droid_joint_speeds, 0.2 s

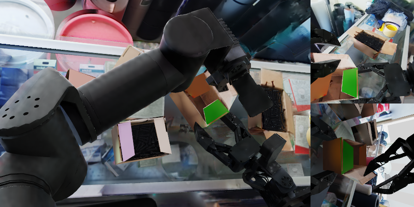R joints 36 -22 3 -106 -9 -4 16, 338 -199 30, 81 41 -42, 45 -89 0, 75. L joints -50 3 -68 -75 -37 -9 -58, 410 -237 123, 6 -59 -80, -38 73 -57, 36. Camera 163 204 753, 27 -33 -90, -10 -94 31

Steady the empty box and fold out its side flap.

[0.00, 0.00, 0.00, 0.00, 0.00, 0.00, 0.00, 0.34, 0.10, 0.08, -0.02, 0.06, -0.12, -0.16, 0.45, 0.66]
